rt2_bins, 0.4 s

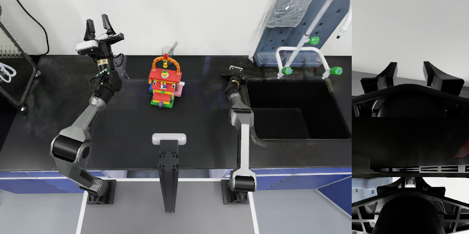R 694 -410 20, 89 -32 -34, 34 94 0, 16. L 460 241 555, 81 17 57, 4 94 -33, 48. Camera -199 -12 1038, 50 -2 -87, -1 -100 2

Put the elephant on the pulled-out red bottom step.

0 128 128 129 127 128 130 255 128 128 128 128 128 128 114
